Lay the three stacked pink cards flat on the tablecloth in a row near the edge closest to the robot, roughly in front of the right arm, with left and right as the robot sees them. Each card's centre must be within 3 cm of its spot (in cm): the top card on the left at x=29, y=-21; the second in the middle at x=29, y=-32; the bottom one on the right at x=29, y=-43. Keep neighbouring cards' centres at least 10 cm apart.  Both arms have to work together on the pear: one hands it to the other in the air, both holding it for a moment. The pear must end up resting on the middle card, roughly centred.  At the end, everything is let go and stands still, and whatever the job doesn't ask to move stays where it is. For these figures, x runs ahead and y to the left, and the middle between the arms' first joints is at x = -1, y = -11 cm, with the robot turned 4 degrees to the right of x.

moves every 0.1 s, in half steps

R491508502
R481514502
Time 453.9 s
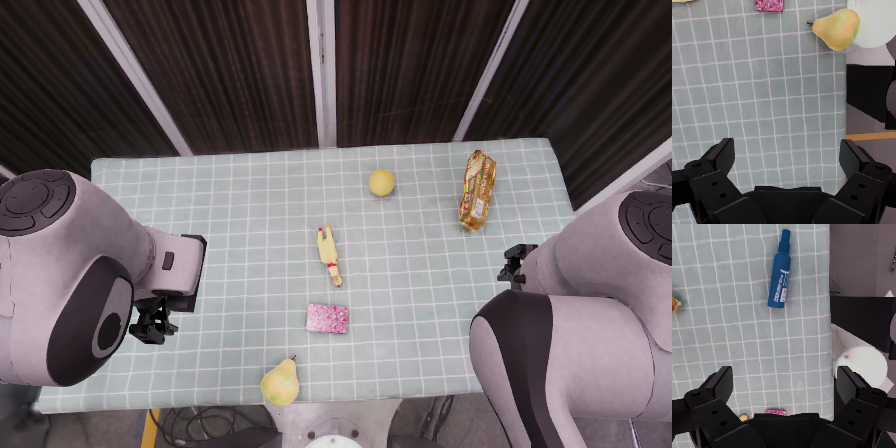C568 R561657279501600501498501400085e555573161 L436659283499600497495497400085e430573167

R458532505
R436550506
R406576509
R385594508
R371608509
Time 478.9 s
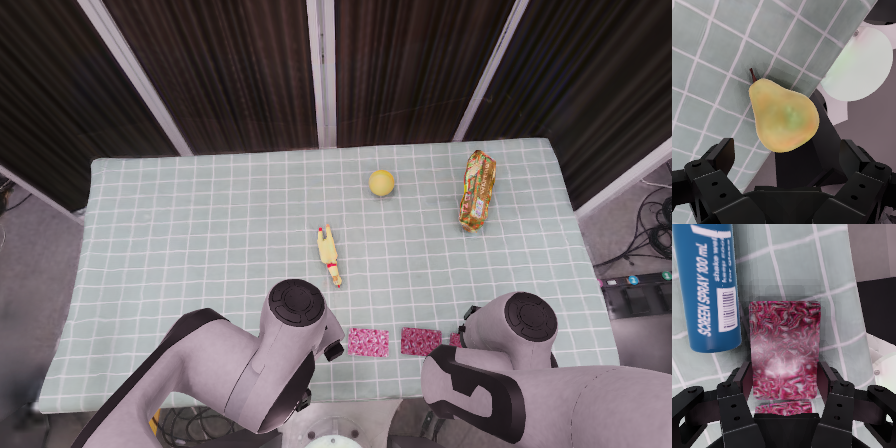C568 R562725272499600498480498402053e557567216 L471705256482596477553490416085e441566191

R507498502 L503510498
R506498501 L503510498
R506498501 L503510498
R506498501 L502508496
R504498499 L502504499
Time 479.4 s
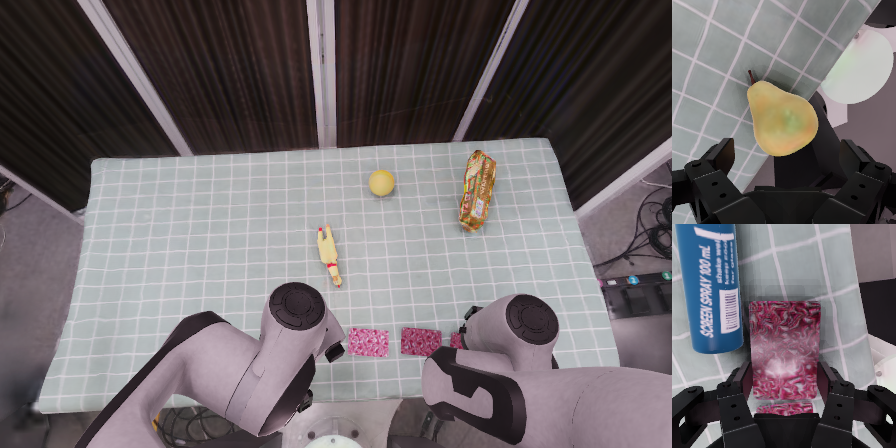C568 R562725273500600499480499402053e557567216 L471706256483596477554490417085e441566191

hold
hold
hold
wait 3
R501502502 L498508497
R504506502 L494518495
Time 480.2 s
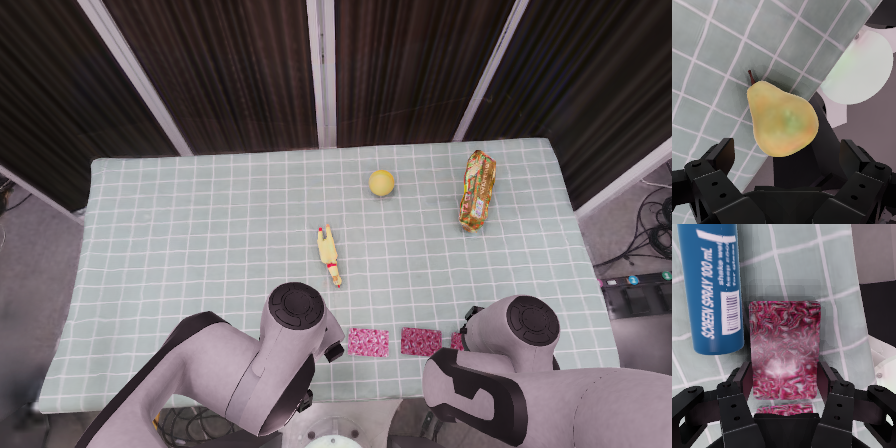C568 R563725273500600500481500402053e558567216 L471707256483596477555490417085e442566192

R506512501 L491532492
R507516502 L487544487
R507518502 L487544487
R505520504 L490540487
R504520505 L493532490
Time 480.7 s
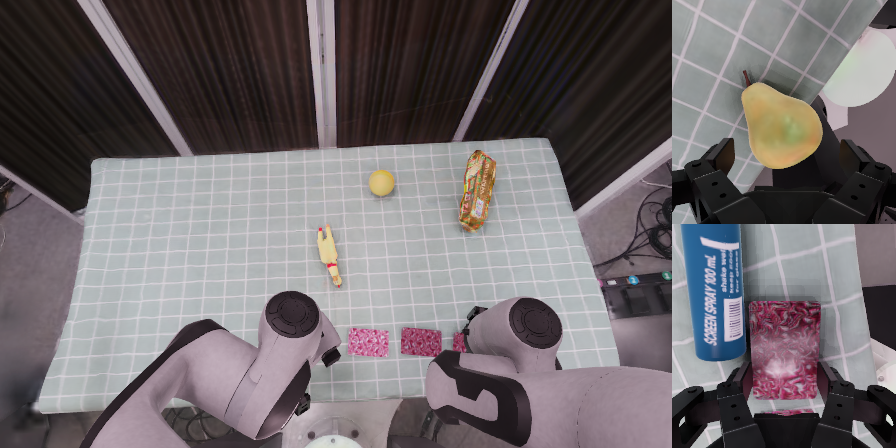C568 R564725273500600501482501402053e558567217 L470713254484596477555489417085e443565197

R502520506 L492528493
R502516506 L491526495
R500514507 L489526496
R499514508 L488526494
R499512508 L488526494
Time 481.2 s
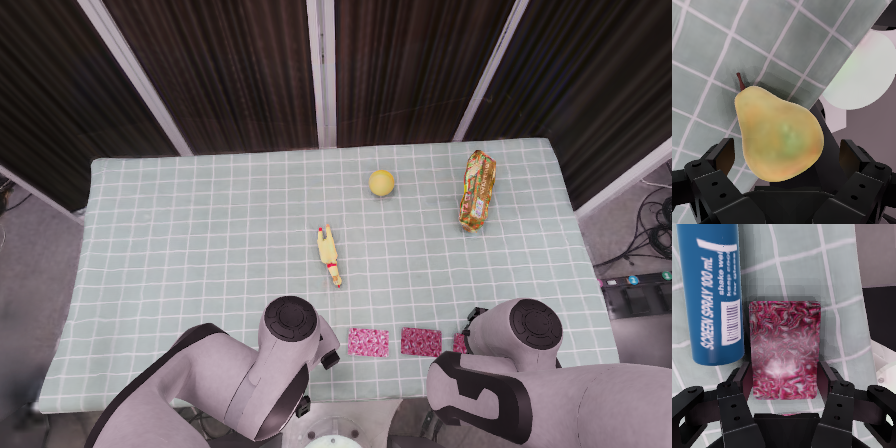C568 R564726272500600501482501402053e559567218 L470717253485596477555489417085e444565202

R499512508 L488526494
R499512508 L486526495
R500510507 L486528495
R498506504 L488528494
L488526494
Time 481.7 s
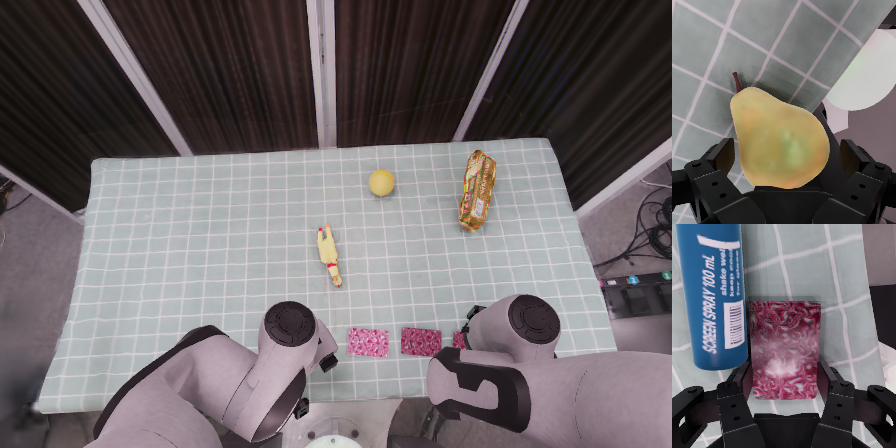C568 R564728274500600500481500402053e559568221 L469721252485596477555489417085e444565207

L491524495
L490518497
R499496498 L492512499
R499496498 L492508499
R499496498 L492504499
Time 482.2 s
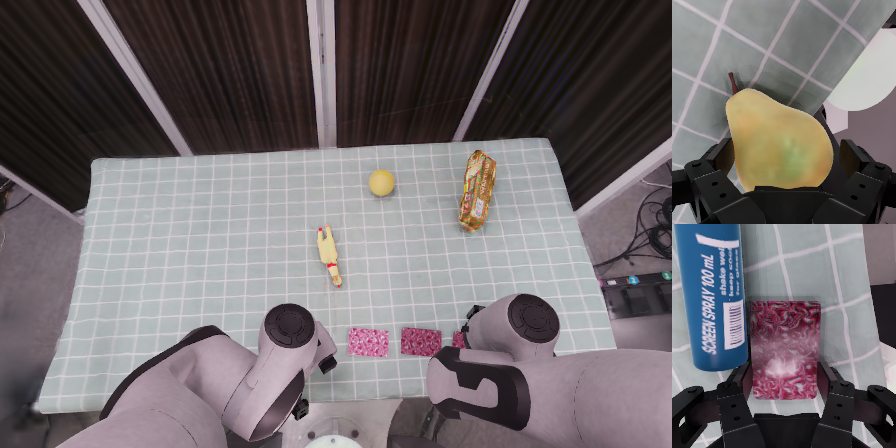C568 R564728274500600499481499402053e560568222 L469723252485596476555489417085e444566211

R499496498 L493504500
R499496498 L493502500
R499496498 L494502499
R499496498 L496502498
R499496498
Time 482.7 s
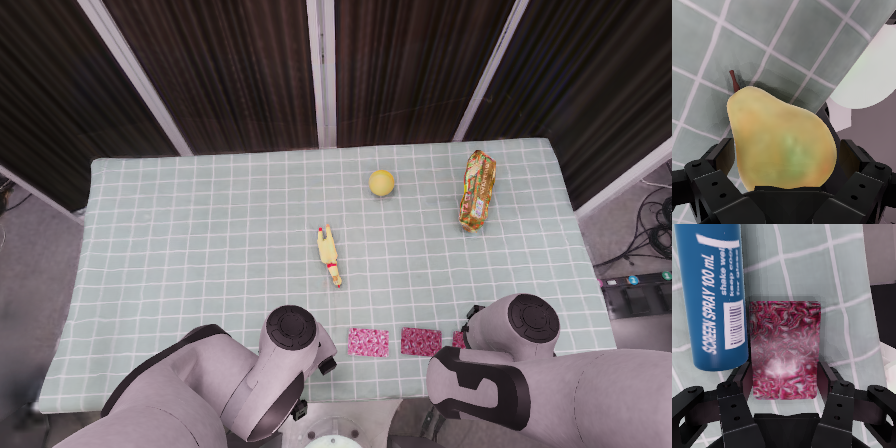C568 R564728274500600500481500402053e560568222 L468723251483596477554490417085e444566212

R499496498
hold
R499498496
R499500496
hold
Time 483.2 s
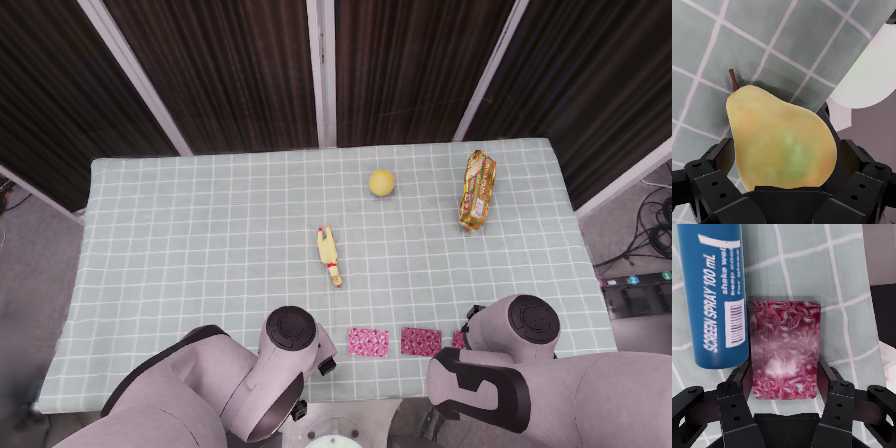C568 R564728274500600500481500402053e559568221 L468724251483596477554490417085e444566212

hold
hold
hold
hold
R500500500500498500515 L501500502500500500460
R500500500500498500515 L501498502500500500460
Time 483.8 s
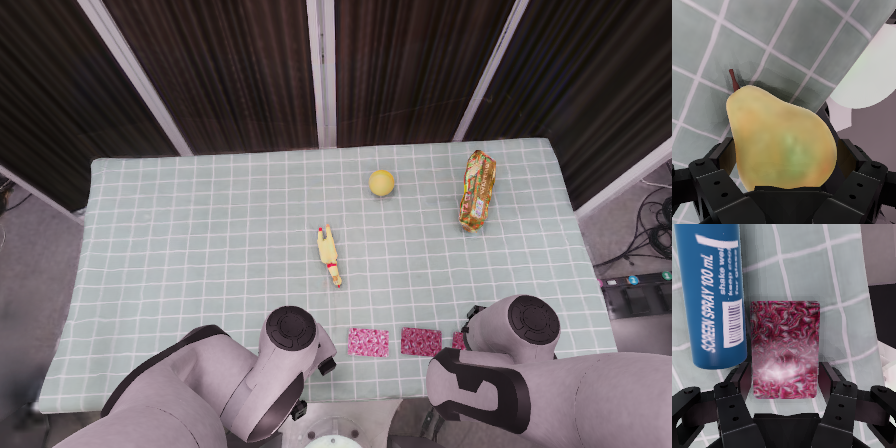C568 R564728273500600500481500402060e559568221 L468724251483596477554490417076e444566212

R500500500500498500512 L501500502500500500460
L500500500500500500460
R498490501 L501488502500500500460
R498478501 L501476504500500500460
R488452507 L505446509500500500460
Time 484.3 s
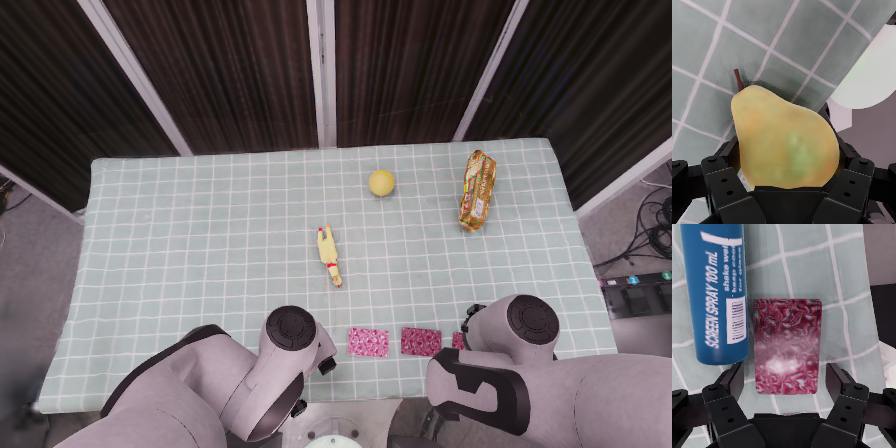C568 R564727274500600500481500402068e559567219 L468723252483596477555490417069e444566210

R476428511 L507414512
R457400526496504505500 L522382539504502492490
R439380542495508509500 L536360560512506483490
R428368561488522524500 L559370596523508465490
R423366574481536537500 L575390617529510450490
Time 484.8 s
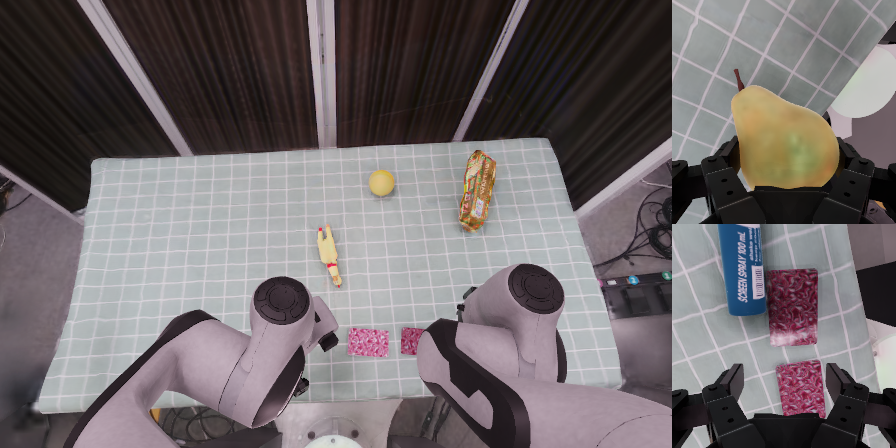C568 R556710279495600496475495403068e554565202 L472706264491598484554491417069e441565195

R427368582475546547500 L580414617530510444490
R432374588472550552500 L582436616530510444490
R432382592469552554500 L578452601525510450490
R431388594467554556500 L578462589522510453490
R429392598467554556500 L577470574525512448490
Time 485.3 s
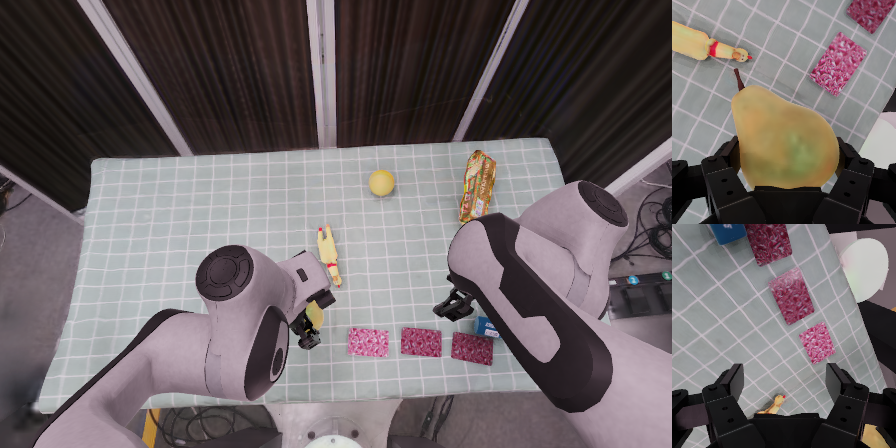C568 R544685293463592488451470418068e556564198 L483695285521598503549492413069e437565195

R430396599466552554500 L574474564529512440490
R434400598467550553500 L570478558536514435490
R438404600466548551500 L564478554540514434490
R438426590470542546500 L564474557543514431490
R438446580473538541500 L570468565546514429490
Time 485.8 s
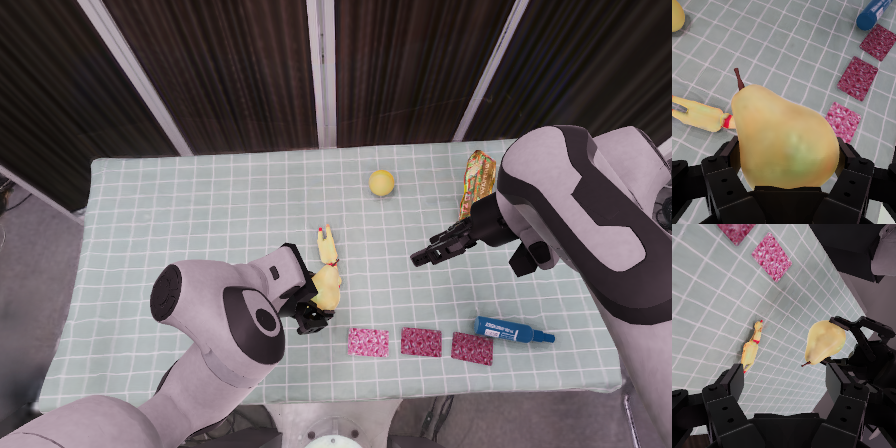C568 R532665307434574490443442442068e558565206 L491693293555582519543492410069e434564203

R441486555482524529500 L576462570550514424490
R444518536488514517500 L583456578555512420490
R454530523493506510500 L581454582556510419490
R462530519495504506500 L571456586556508422490
R476524518498504504500 L561460582550506431490
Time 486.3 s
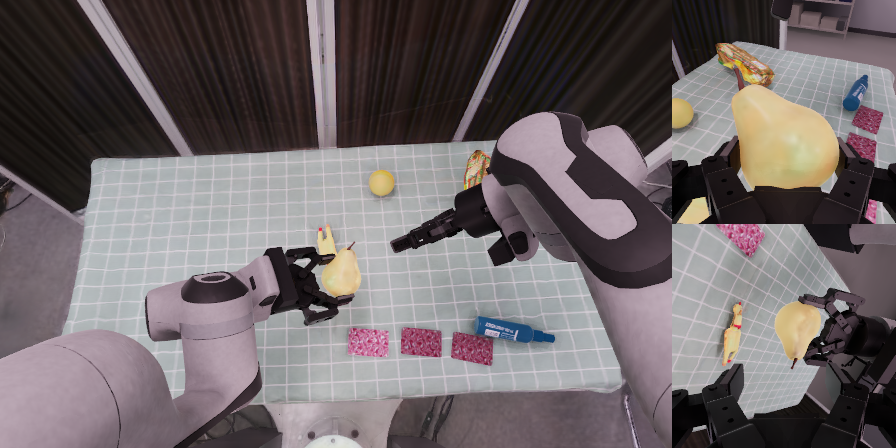C568 R525665310427568490445433450068e558565211 L501688300584546529535497406069e435565215

R487518520500506503500 L554464580548504438490
R492514519500506503500 L547470567539502450490
R495512519500506503500 L540472558532500460490
R493512518 L530476545525498473490
R493512518 L524474537519498483490
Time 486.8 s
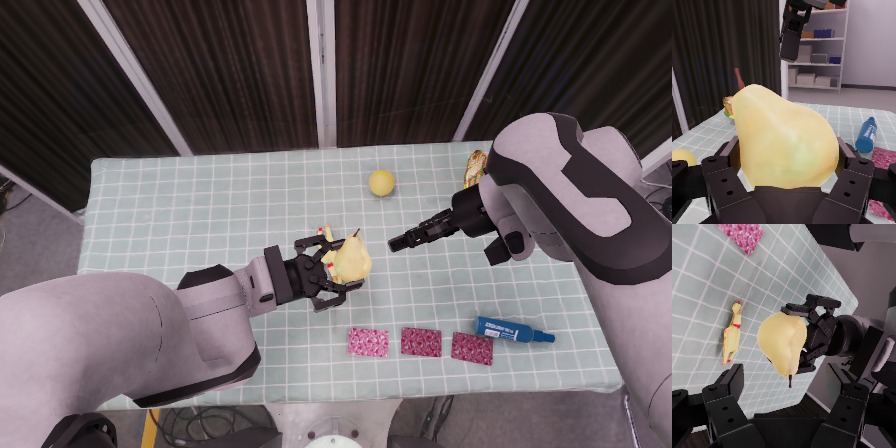C568 R524666310427567490445433451068e558566212 L507687308593516532532503405069e440571234

R495512516 L518470529517498487490
R496510511 L515464526514496489490
R499506508 L513464523514496489490
R500500507 L513464523514496489490
R502496506 L511472517512498493490
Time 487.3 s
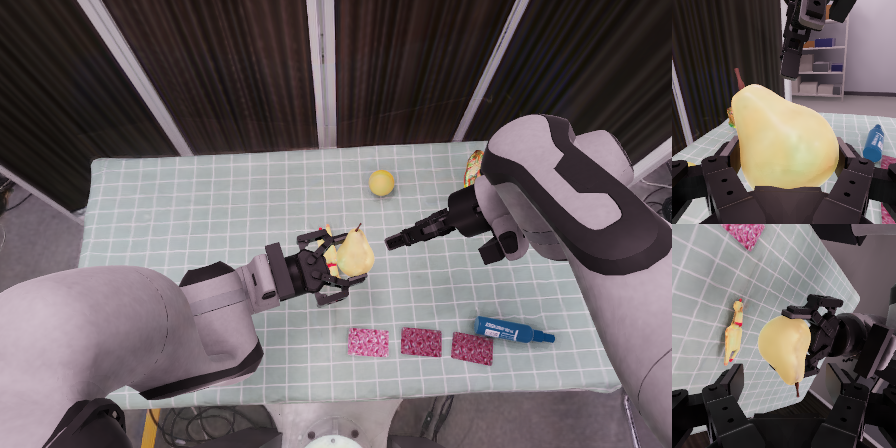C568 R523668312426567491444432452068e558566214 L508685310594511533533506406069e440571235

R502494503 L509482511508498497490
R501494502 L504492505
L504498499
L505500496
R499500496 L504502495
R499500496 L504502495
R499500496 L504502495
L504502495
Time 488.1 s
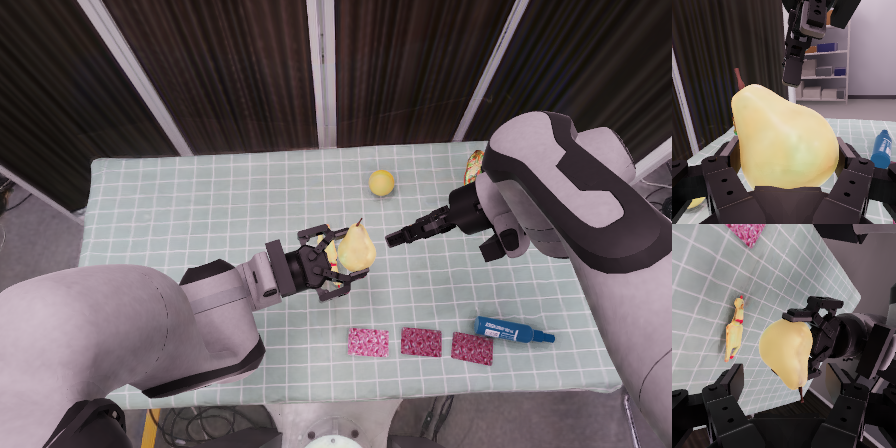C568 R523668313426567492444433452068e558566214 L508683312593509535534509406069e440571235

L502502496
hold
hold
hold
hold
R496506498500500500517
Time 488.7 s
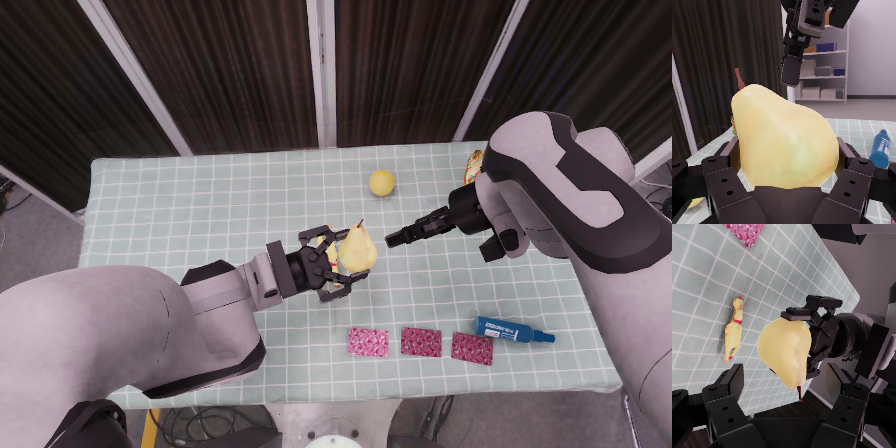C568 R523668312426567491445432452070e558566214 L509683311594509534534508406069e441571235

R490512497500500500517
R475530497500500500513
R459546496500500500506
R442562497
R436568499
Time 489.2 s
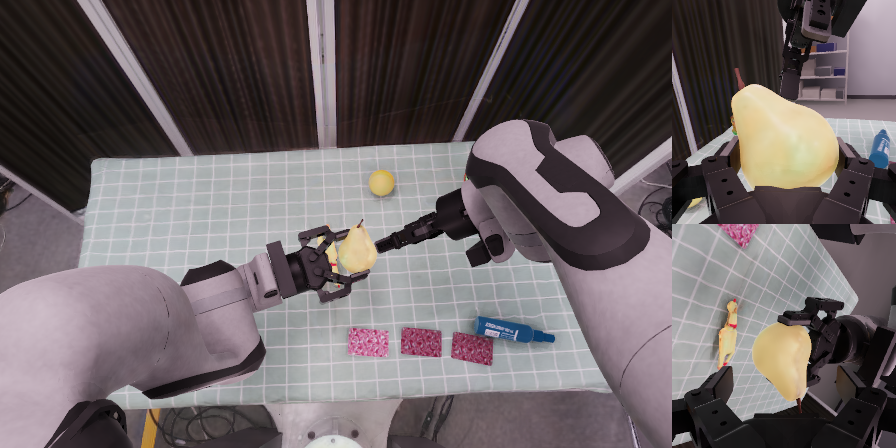C568 R517672311425566490446431452085e557567216 L509683311594509534534508406069e441571235

R446560499
R454552500
R464544502506502498500
R471536505506502498500
R476530505506502498500
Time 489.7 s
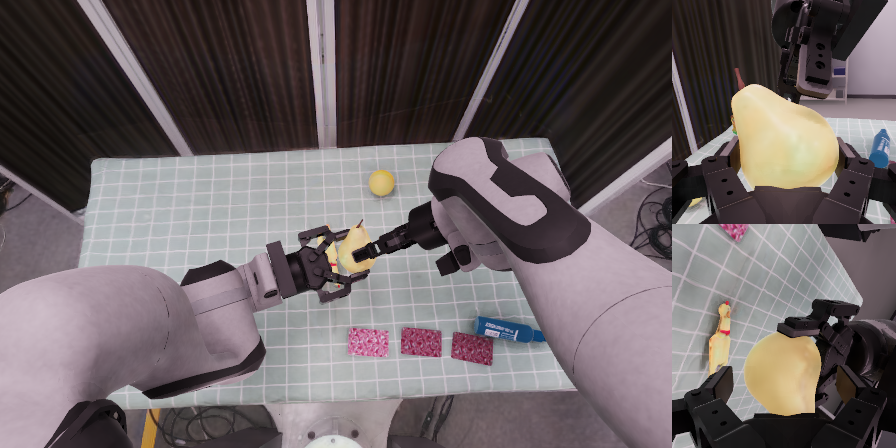C568 R509680310426566489446431452085e555568220 L509684311593509534534508406069e441571235

R479526506
R482524506
R484522505
R485522504
R488520504
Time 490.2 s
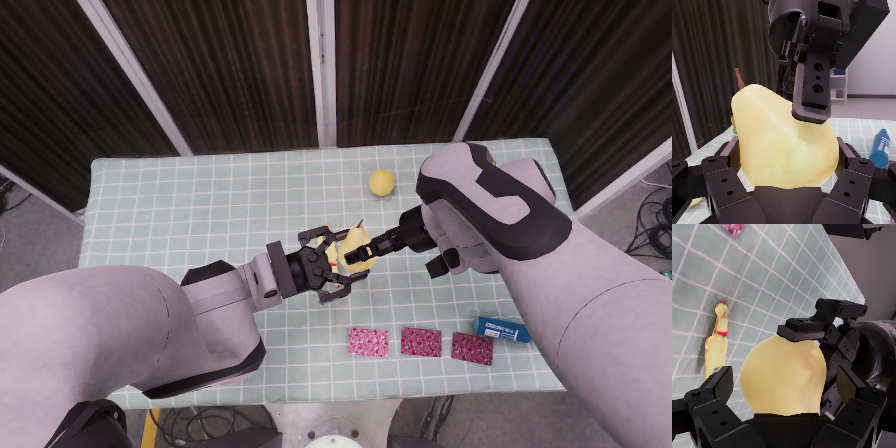C568 R506683310426566489446431452085e555568221 L509684311593509534534508406069e441571235

R488520504
R488520504
R491516505
R494514505
R496510505
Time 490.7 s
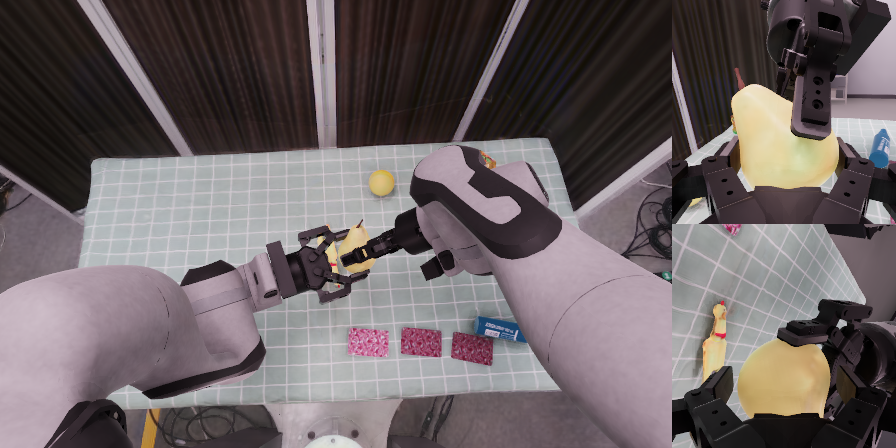C568 R504685309426566489446431452085e554568222 L509684311593509534534508406069e441571235

R496510505
R498508507
R496508505
R498508504
R498506501
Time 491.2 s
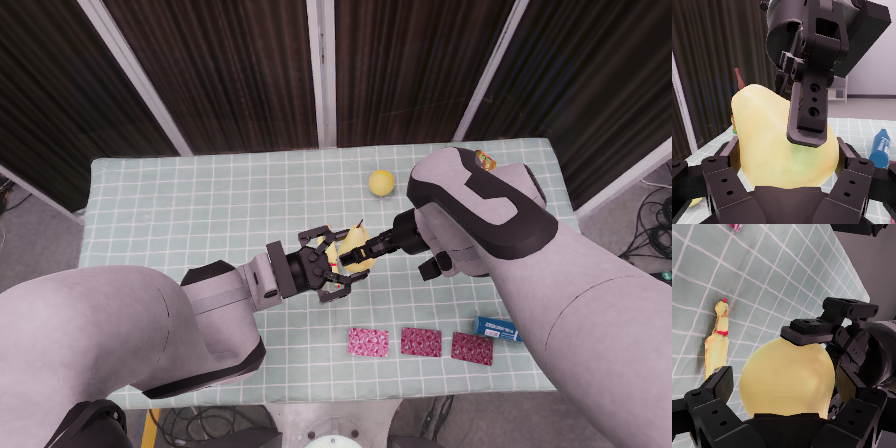C568 R504685310426567491445432451085e554568223 L509684311593509534534508406069e441571235

hold
hold
hold
hold
hold
R501498502500500500460
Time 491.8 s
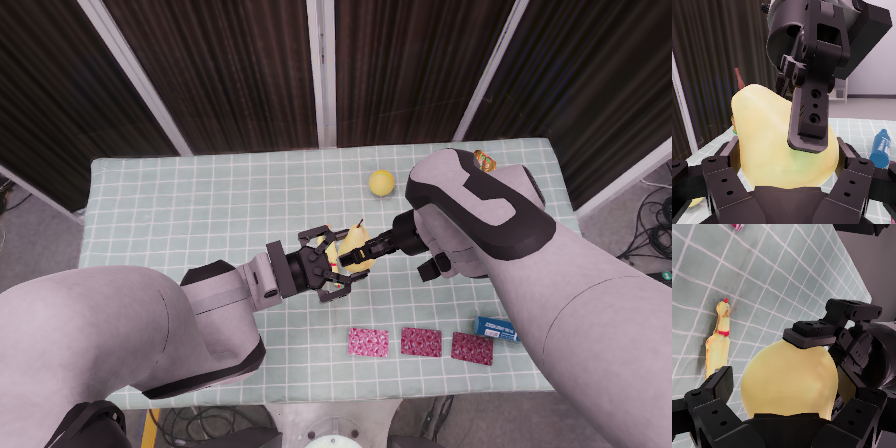C568 R504686310426567491445433451083e554568223 L509683311593509534534509406069e441571235

R501498502500500500460
R501498502500500500460
R503500500500500500460
R504500502500500500460 L502496499
R504498502500500500460 L502496499
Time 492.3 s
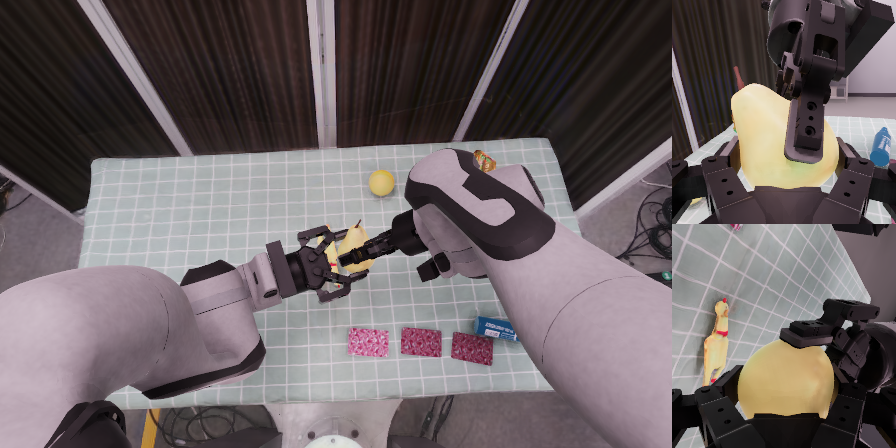C568 R503686310426567491445432451065e554568223 L508684312593510535534509406069e441571235

R504498502500500500460 L502496499
R504498502 L502496499
R504498502 L502496499
R504498502 L502496499
R504498502 L502496499
R504498502 L502496499
L502496499
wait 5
L499500498499500498516
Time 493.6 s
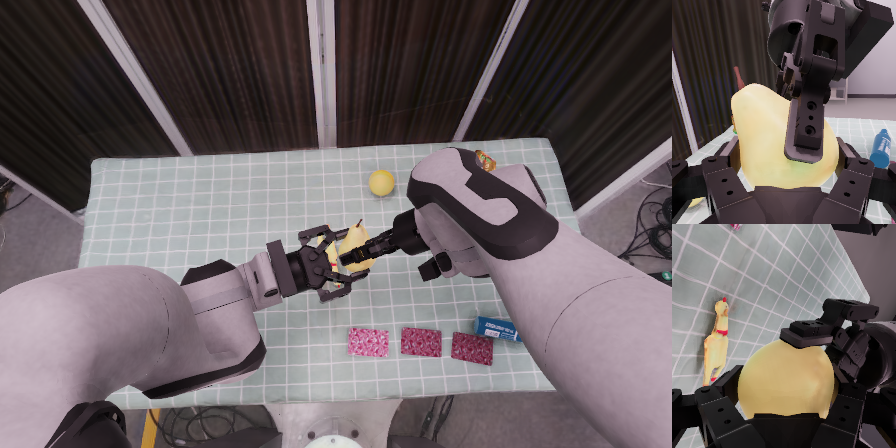C568 R504685310426566491445432451065e554568222 L509683312593509534534508406069e441571235

L499500498499500498516
L499500498499500498516
R500504500 L497504500500500500510
R504504502502498499490 L485510497
R512504503503494498490 L475508494
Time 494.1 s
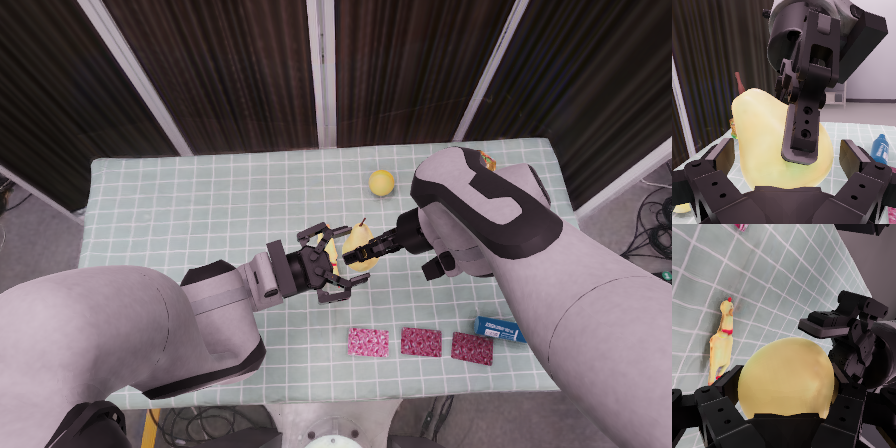C568 R506686311426567492444433451065e554568223 L509682311594507534534507406085e440571235

R539512498506488495490 L451504485
R562520492511484494490 L430498478
R578540450515480493490 L415486472
R584556410518476494490 L410476468
R586570369520474493490 L423468469
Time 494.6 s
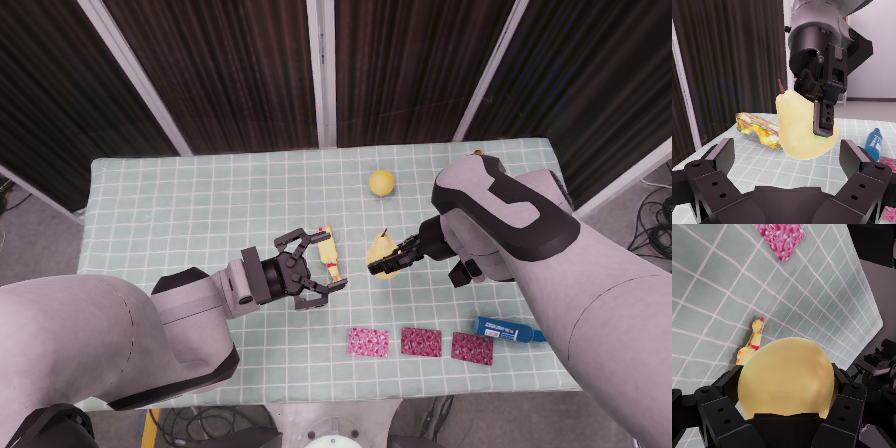C568 R519692306431571490447441439065e556568222 L498681308594508535534507406085e436570232

R587572344521474489490 L436464473
R585566339523474487490 L456470479
R584558340524474489490 L469476483
R569558364524476489490 L481488489
R558562385524478489490 L487498493
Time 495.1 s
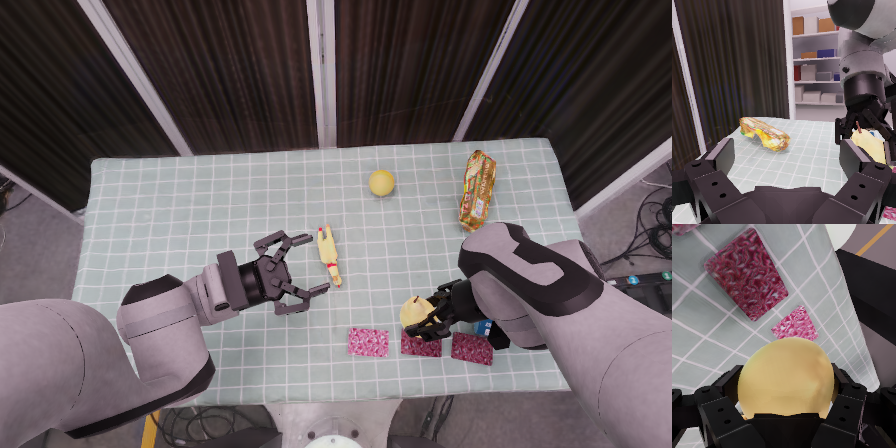C568 R536708282438577489455453424065e558567216 L491676305593507535534507406085e432567224

R533568422521480491490 L489504496
R513572452518482491490 L490508497
R499564476514488495490 L490508500
R491560489510490497490 L490508500
R486550495504494499490 L491506502
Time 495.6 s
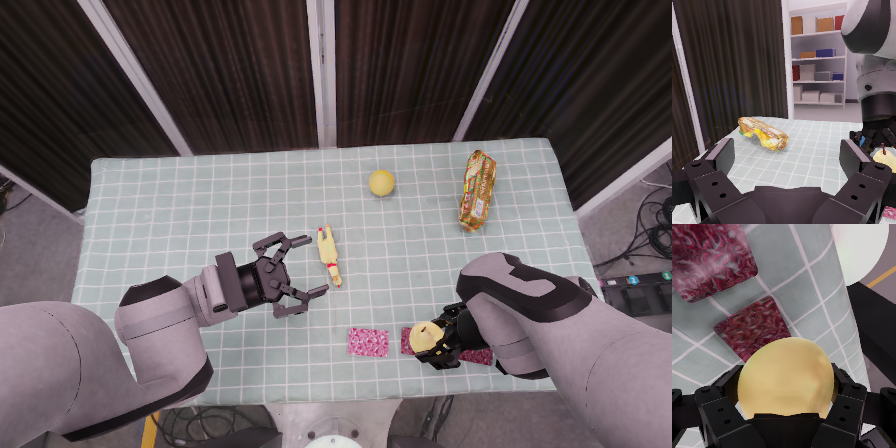C568 R540719274442581491461463416065e559568220 L491676304594507534534508406085e432567224

R485540497 L492506503
R486526501 L497504502
R485514504 L500504503
R486506505
R485502504
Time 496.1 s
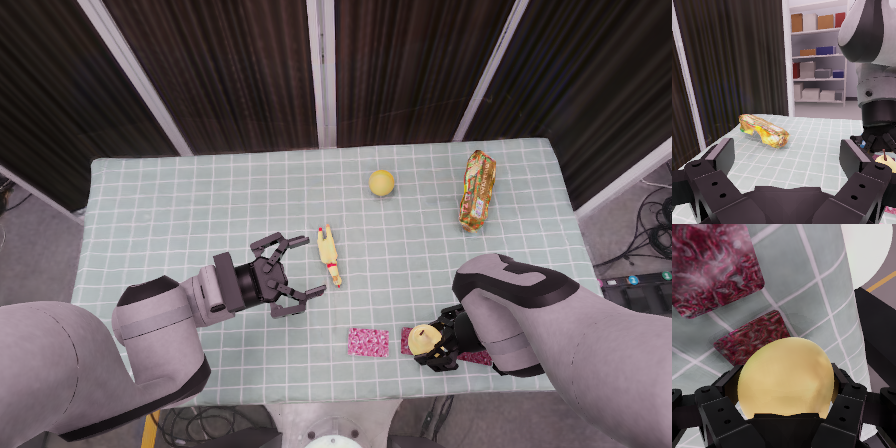C568 R540723274443581490462463415065e559569225 L490677304594508534534508406085e432567224

R485502504
R484502502
R487502500 L504498502
R492502499
R496502498
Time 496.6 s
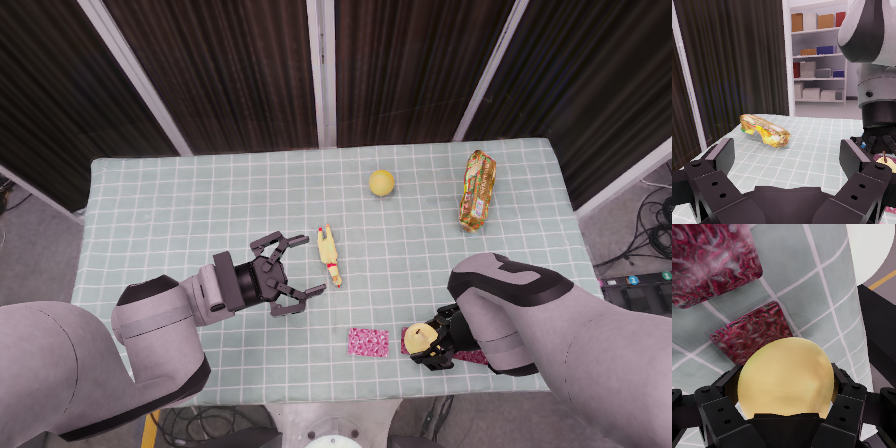C568 R538723274442581491462463415065e558569225 L490676305593508535534508406085e432567224

hold
hold
hold
hold
hold
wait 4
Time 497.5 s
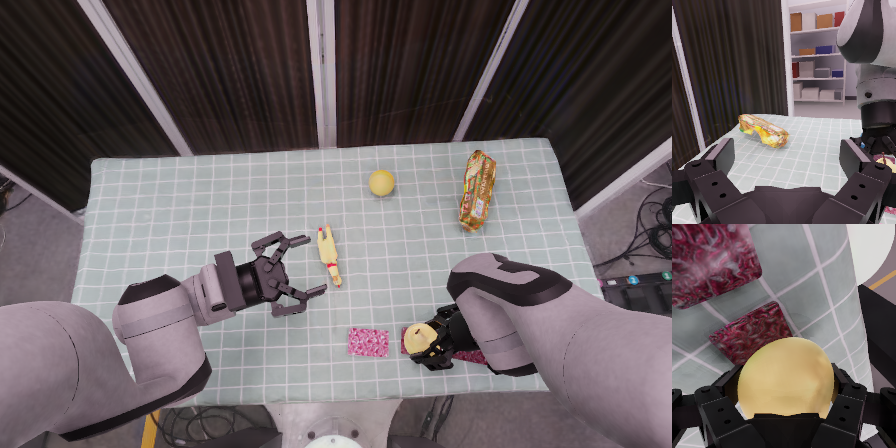C568 R538723274442581491462463415065e558569226 L490676304594508534533508406085e432567224

R502498499500500500520
R502498499500500500520
R502498499500500500520
R502498499500500500513
R507492500500500500505
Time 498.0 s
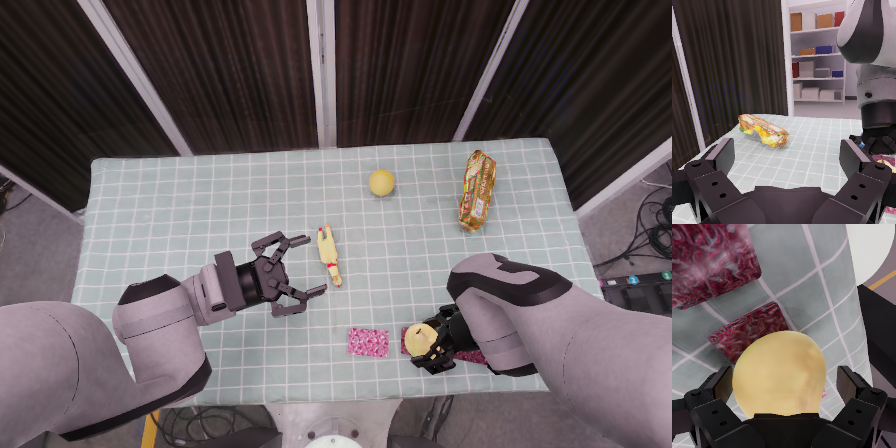C568 R538723274442581491462463415085e558569225 L490676304594508534533508406085e432567224

R511484501
R520472503
R525462503
R535442503
R540428502
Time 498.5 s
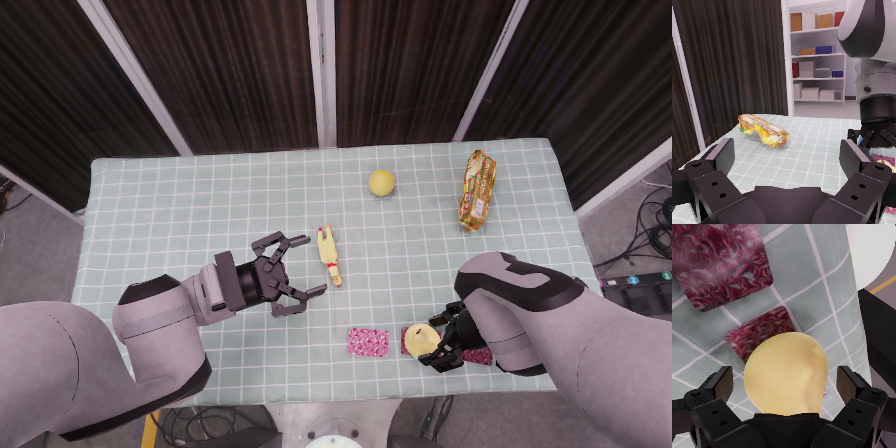C568 R542720275444582491463465414085e559568222 L490676304594508534533508406085e432567224

R542406503
R541392501
R533388500
R526392498
R518408497
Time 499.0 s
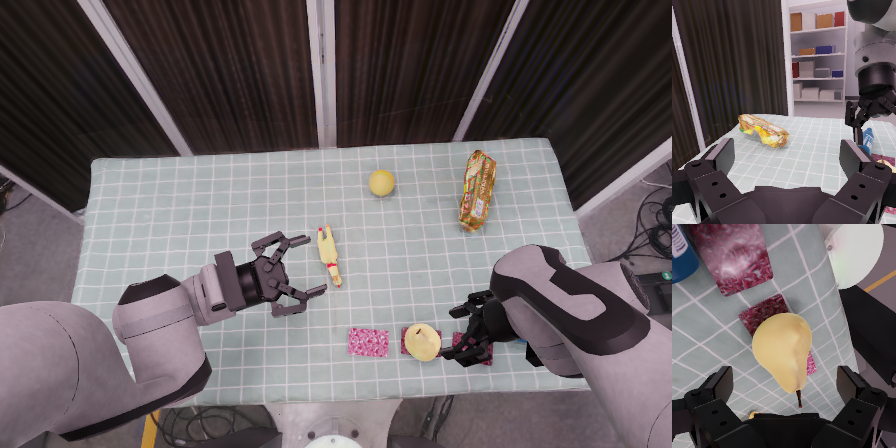C568 R549705277443581492463465414085e560565207 L490676304594508534533508406085e432567224

R515424493
R508448491494502499500
R507468490494502499500
R504482489493502500500
R504488489492502499500
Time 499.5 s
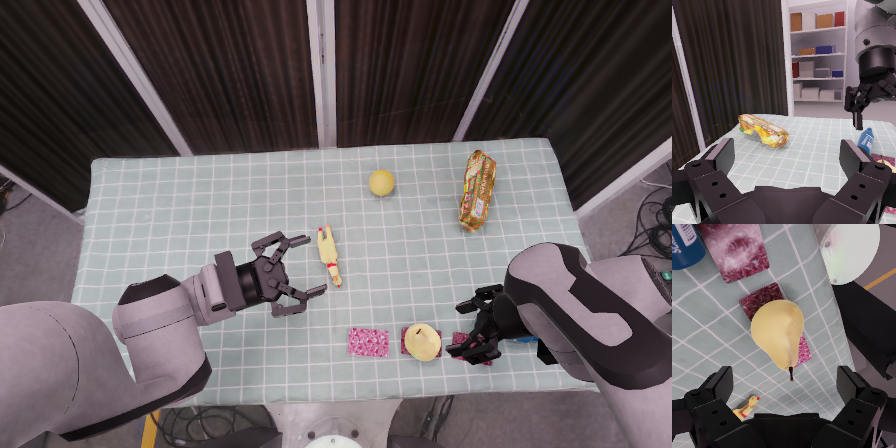C568 R550698277442581493463466414085e559564199 L490676304594508534533508406085e432567224

R506490488492502499500
R504490489492502499500
R504490492
R503490498
R501492502
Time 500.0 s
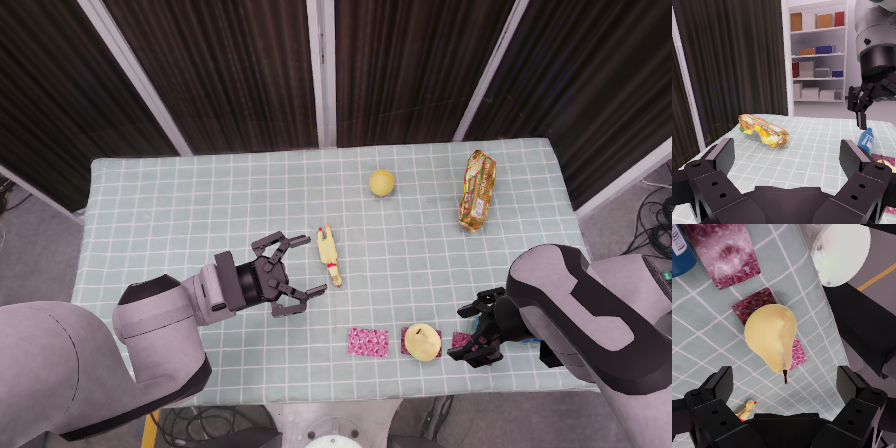C568 R551697276443581490462463415085e559564199 L490676304594508534533508406085e432567224

R501494502
R500498503
hold
hold
hold
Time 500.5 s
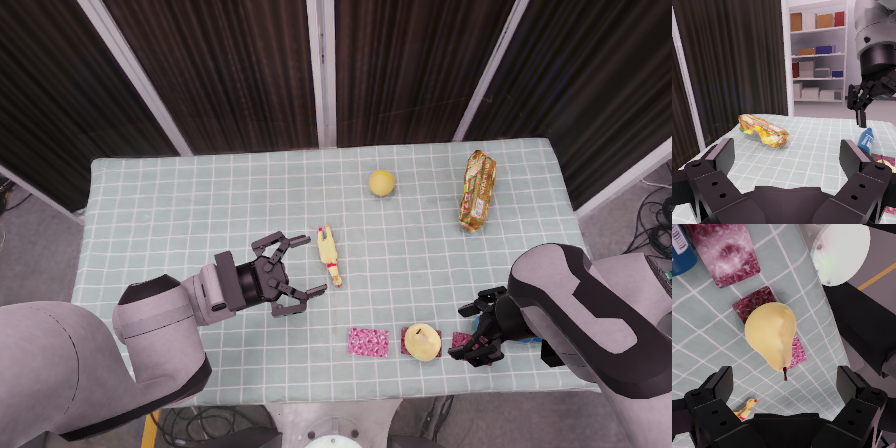C568 R551697276443581490462463415085e559564198 L490676304594508534533508406085e432567224

hold
hold
hold
hold
hold
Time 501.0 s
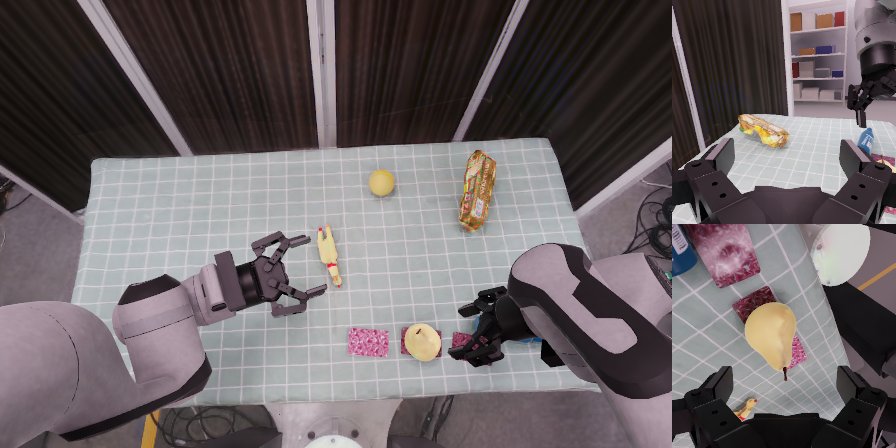C568 R551697276443581490462463415085e559564198 L490676304594508534533508406085e432567224

hold
hold
hold
hold
hold
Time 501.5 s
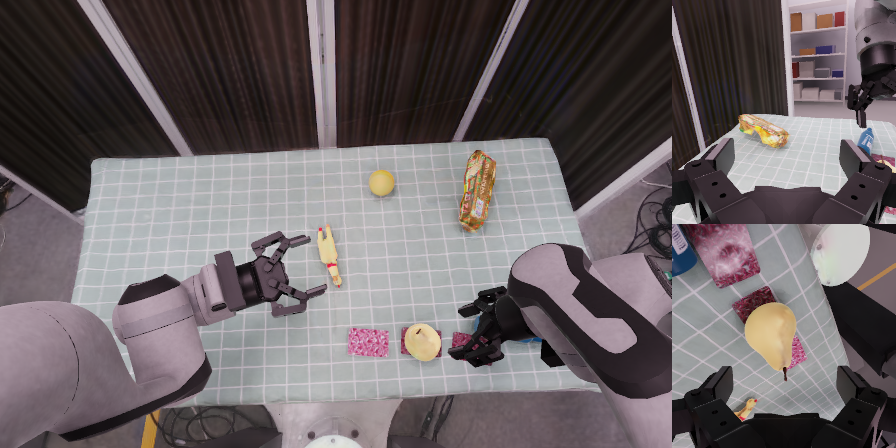C568 R551697276443581490462463415085e559564198 L490676304594508534533508406085e432567224

done
